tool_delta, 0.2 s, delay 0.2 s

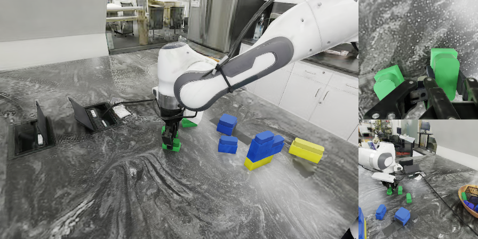R -10 479 530, 0 100 -1, -26 -1 -96, 31. Camera 499, 2 57 82, 100 -4 0

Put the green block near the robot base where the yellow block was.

R498503500500500501469
